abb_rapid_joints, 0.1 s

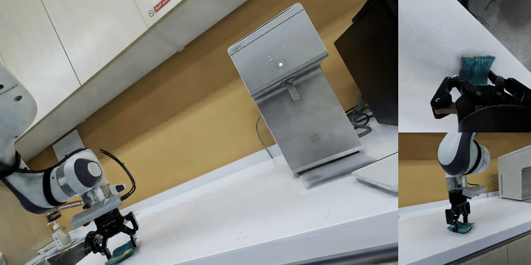R joints 32 18 -1 -123 2 142 -7, 488 299 10, 0 2 -100, -59 81 1, 73. Camera 45 -282 210, 93 36 5, 35 -83 -44
MoveAbsJ [32.0,17.8,-0.7,-123.3,2.3,142.4,-6.8], vmax, fine, tool0;
g_MoveTo 73.0;

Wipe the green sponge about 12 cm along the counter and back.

MoveAbsJ [33.7,21.3,-0.5,-118.0,1.2,139.9,-4.2], vmax, fine, tool0;
g_MoveTo 32.7;
